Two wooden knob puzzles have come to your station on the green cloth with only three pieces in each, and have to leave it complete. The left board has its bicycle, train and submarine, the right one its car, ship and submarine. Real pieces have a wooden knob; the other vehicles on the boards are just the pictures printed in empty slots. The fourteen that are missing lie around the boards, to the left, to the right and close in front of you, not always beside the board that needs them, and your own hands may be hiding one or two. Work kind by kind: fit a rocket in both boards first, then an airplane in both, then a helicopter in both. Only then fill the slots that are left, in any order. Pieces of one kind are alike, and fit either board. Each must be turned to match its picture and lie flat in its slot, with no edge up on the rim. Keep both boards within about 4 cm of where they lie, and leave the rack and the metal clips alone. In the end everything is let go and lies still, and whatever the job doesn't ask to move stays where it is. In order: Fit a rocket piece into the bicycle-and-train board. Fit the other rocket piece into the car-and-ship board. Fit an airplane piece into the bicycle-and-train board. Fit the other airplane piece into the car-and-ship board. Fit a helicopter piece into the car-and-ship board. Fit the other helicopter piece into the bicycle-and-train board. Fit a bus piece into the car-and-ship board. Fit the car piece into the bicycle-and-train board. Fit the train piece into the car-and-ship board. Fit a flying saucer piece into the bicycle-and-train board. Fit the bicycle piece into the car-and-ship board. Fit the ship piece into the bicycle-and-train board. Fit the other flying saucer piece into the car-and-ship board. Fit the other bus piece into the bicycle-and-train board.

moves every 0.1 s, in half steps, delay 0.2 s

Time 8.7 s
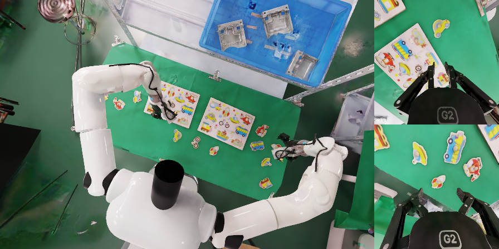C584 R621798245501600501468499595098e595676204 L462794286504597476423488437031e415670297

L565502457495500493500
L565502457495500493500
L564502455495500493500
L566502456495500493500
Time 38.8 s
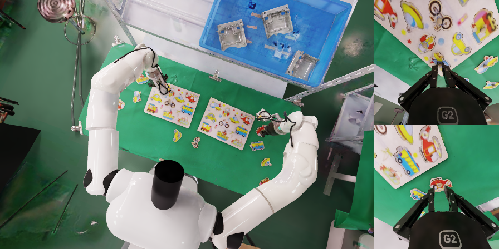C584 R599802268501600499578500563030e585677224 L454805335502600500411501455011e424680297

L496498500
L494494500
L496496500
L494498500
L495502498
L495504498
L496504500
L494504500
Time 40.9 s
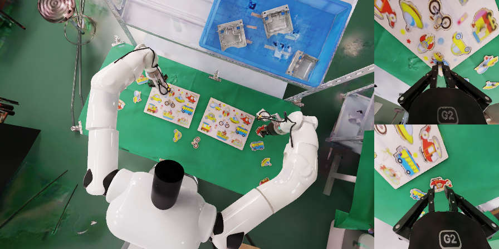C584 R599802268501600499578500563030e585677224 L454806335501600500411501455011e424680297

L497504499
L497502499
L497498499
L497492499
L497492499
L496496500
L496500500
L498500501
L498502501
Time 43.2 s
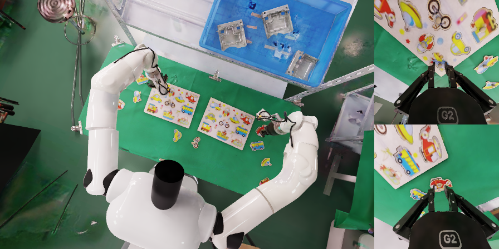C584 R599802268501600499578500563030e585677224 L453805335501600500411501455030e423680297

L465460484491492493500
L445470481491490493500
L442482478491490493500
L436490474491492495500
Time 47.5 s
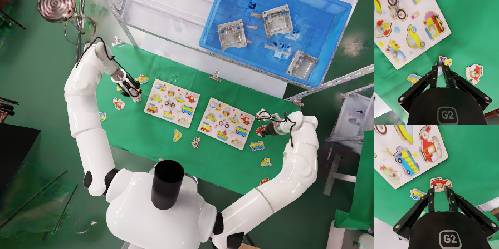C584 R599802268501600499578500563030e585677224 L421806320516597482423500437011e400683293

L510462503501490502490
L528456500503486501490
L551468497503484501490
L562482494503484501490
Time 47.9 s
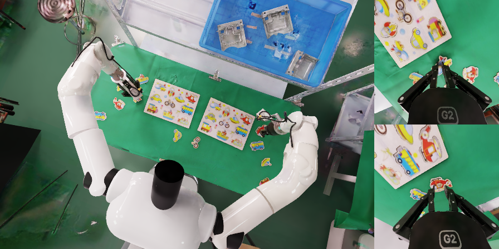C584 R599802268501600499578500563030e585677224 L424801319516597482427500431011e397678292

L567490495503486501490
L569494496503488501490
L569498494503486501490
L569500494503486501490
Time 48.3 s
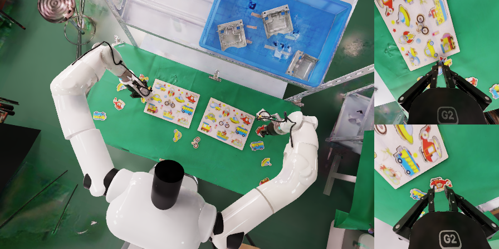C584 R599802268501600499578500563030e585677224 L436797318517597485437500423011e396672292

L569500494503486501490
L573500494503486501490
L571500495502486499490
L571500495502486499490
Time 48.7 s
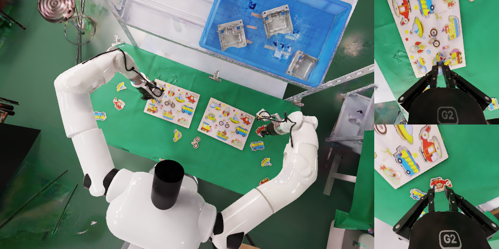C584 R599802268501600499578500563030e585677224 L450797316518598488447500415011e401670294

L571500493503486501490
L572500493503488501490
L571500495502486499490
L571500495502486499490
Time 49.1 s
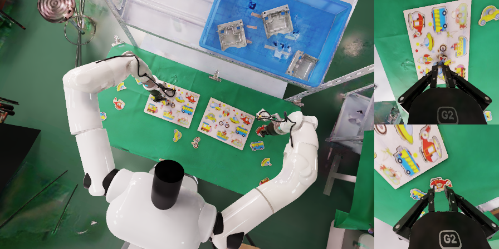C584 R599802268501600499578500563030e585677224 L464797314519598491457500410011e408668296

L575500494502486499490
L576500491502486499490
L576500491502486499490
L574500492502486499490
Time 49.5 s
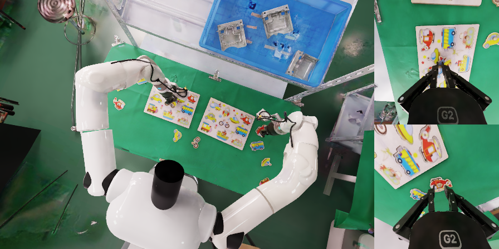C584 R599802268501600499578500563030e585677224 L478797313520598494469501405011e418667297

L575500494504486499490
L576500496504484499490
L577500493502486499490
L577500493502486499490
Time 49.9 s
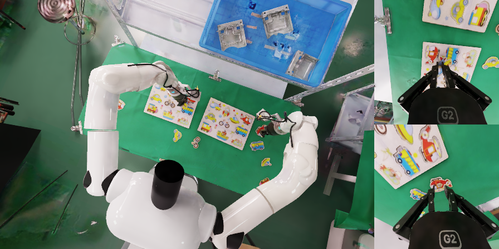C584 R599802268501600499578500563030e585677224 L493797311521598498481502402011e430666297

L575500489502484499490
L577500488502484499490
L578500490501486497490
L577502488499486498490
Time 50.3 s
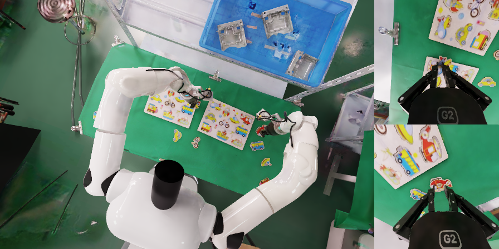C584 R599802268501600499578500563030e585677224 L508797309521598501493503400011e443666295

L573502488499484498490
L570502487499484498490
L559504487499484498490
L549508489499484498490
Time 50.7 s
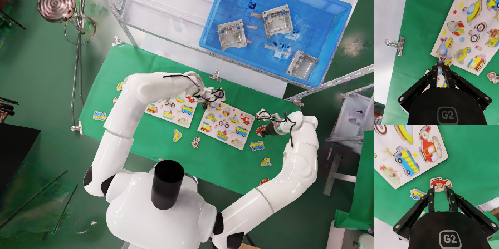C584 R599802268501600499578500563030e585677224 L522797308522597504505503400011e455668290

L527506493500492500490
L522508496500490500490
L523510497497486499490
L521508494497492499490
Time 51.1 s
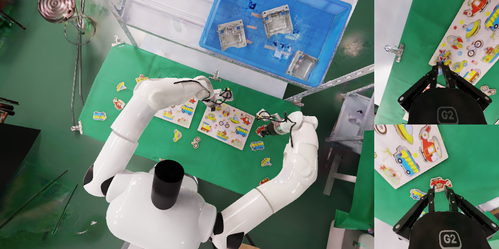C584 R599802268501600499578500563030e585677224 L531798307523597506514503401011e463670287

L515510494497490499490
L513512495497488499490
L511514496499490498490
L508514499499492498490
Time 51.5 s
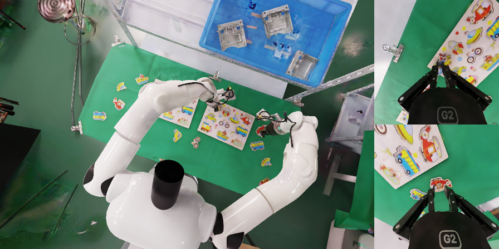C584 R599802268501600499578500563030e585677224 L534800306523597507522501403011e467672285

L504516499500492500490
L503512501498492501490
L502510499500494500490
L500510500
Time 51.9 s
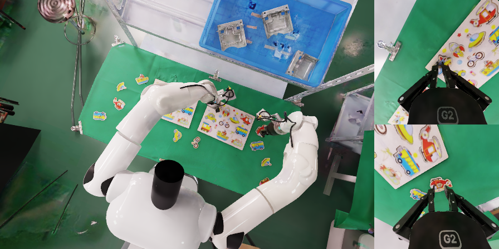C584 R599802268501600499578500563030e585677224 L535802306523597507529500404011e468674284

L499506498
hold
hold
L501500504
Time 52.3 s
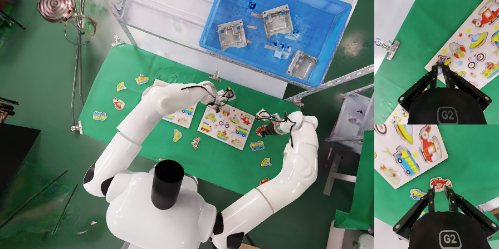C584 R599802268501600499578500563030e585677224 L535804305523597508531500405011e468675283

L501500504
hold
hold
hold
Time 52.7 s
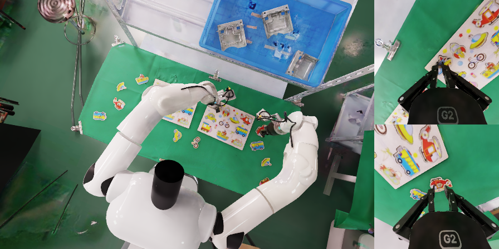C584 R599802268501600499578500563030e585677224 L535804306523597508531500405011e469675283

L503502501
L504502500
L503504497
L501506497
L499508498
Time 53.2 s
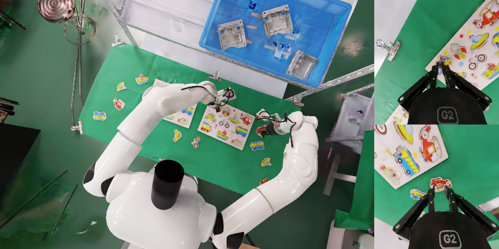C584 R599802268501600499578500563030e585677224 L536804306523597508531501405011e469676283

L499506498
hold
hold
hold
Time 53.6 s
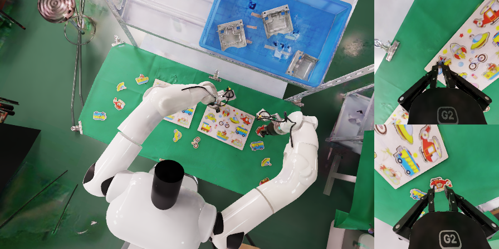C584 R599802268501600499578500563030e585677224 L536805306523597508531500405011e469677283

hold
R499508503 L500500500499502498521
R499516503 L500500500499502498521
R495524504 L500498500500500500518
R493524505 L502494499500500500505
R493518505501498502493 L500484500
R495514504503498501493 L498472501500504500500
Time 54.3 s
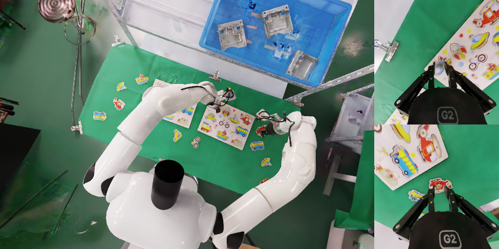C584 R599805269501600499578500562030e585679225 L536805306523597508530500405030e468676283

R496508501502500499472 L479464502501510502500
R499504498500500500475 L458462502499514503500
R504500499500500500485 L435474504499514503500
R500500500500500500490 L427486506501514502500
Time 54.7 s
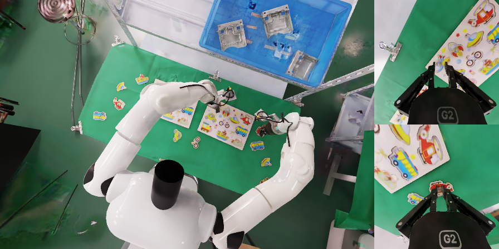C584 R598807269501600500578499563013e585680225 L534800306523597507525501403030e466672285

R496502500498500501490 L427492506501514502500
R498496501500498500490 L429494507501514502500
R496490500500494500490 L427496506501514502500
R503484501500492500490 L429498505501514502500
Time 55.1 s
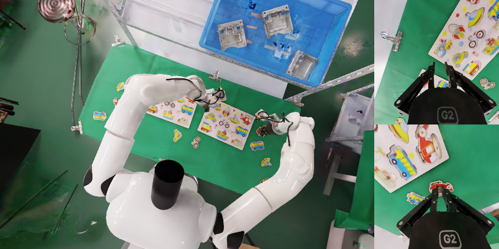C584 R599807269501600500578500563011e584680225 L520797306521598504515501401030e455666290

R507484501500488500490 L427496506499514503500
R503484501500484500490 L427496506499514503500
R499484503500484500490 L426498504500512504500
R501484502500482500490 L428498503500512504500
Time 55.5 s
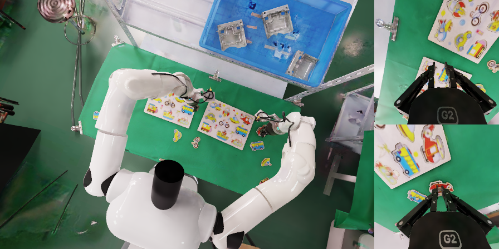C584 R598805269501600500573500569011e585679225 L506797306520598502504501400030e444663294

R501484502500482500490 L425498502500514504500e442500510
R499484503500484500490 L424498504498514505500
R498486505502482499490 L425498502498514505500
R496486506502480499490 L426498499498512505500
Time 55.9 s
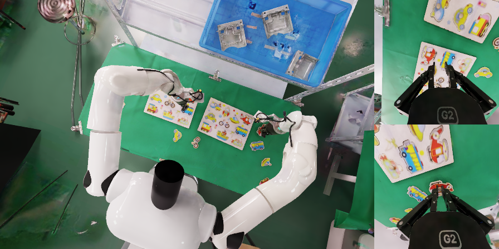C584 R598802269500600500563500577011e585677224 L491797307516599500494501400030e433662296

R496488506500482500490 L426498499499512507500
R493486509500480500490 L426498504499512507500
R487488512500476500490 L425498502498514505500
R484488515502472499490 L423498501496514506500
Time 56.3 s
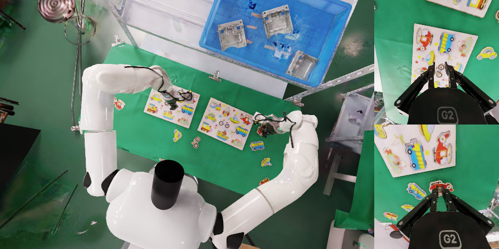C584 R597800270500600500552500585011e585676224 L477797307512599497485499401030e424662297

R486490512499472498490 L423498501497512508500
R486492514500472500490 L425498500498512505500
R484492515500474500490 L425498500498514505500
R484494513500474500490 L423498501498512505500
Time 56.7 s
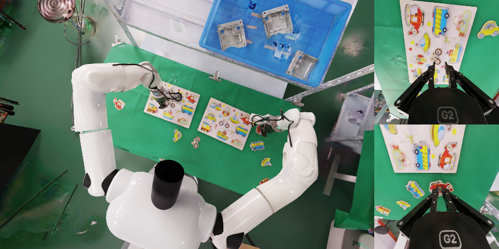C584 R594798272501600500535500594011e585675225 L462797307507600494474496403030e416662296

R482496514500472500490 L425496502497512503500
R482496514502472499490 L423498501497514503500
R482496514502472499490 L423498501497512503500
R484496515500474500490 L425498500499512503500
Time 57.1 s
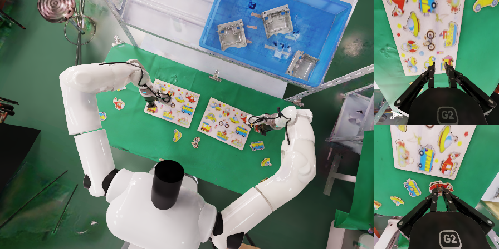C584 R591797274500600500516500599011e583674227 L447797307503600492464494407030e407662295

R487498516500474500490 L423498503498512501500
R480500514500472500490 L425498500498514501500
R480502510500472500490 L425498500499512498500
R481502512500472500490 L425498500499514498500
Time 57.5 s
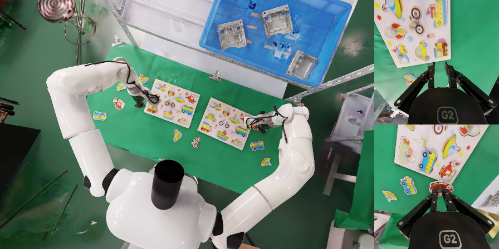C584 R588797277500600501497499600011e582674229 L432797308500600491455492411030e398663292

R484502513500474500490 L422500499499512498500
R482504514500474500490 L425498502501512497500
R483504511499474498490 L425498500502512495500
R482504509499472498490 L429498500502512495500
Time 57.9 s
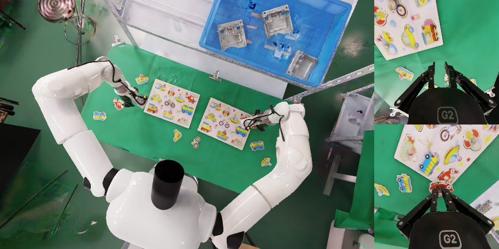C584 R584797279500600501477499597011e580675231 L417797308500600490445492417030e387664287

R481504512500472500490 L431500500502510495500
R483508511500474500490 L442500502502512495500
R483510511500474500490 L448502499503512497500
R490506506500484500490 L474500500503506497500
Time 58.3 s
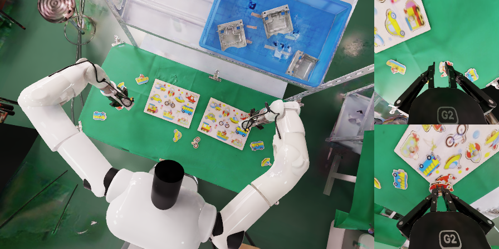C584 R581798281500600501459499591011e579675233 L403797308503600492437495423030e377665280

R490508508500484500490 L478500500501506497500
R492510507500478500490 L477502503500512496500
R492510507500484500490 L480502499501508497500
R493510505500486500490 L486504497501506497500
